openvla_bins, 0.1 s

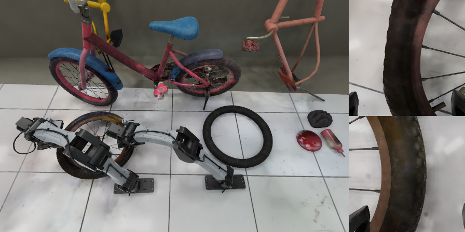R -232 133 986, -18 20 96, 97 -15 21, 88. L -563 137 890, -23 35 91, 96 -7 27, 87. Camera 980, 0 -53 -85

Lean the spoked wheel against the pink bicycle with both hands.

128 128 128 128 129 128 225 128 128 128 128 128 128 225
